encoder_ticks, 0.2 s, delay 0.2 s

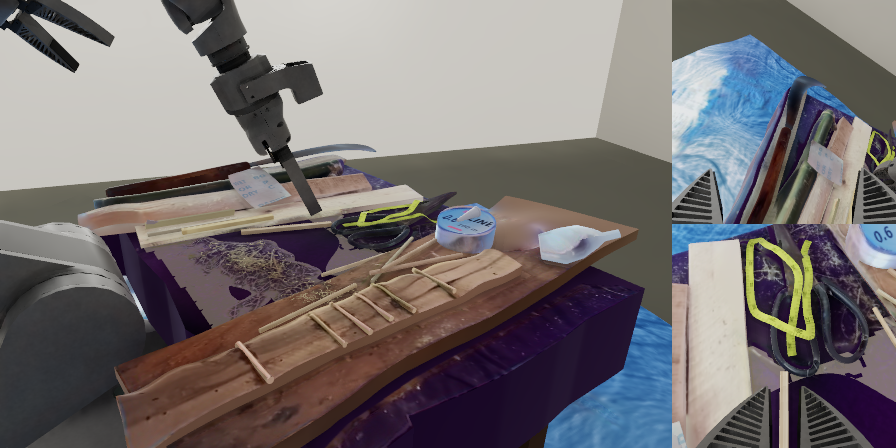R joints 5 2 -127 -56 161 7 -51, 606 -3 36, 41 -13 -90, -30 -95 0, 24. L joints 114 -15 -28 -167 -57 72 26, 355 280 251, 77 2 -64, 33 -87 37, 119. Camera 228 -706 348, 47 78 -40, 86 -52 0
2109,2073,604,1412,3880,2126,1470,24,3349,1873,1727,145,1398,2870,2349,119

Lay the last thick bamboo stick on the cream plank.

2090,2086,603,1447,3876,2116,1477,26,3349,1873,1727,145,1398,2870,2349,119
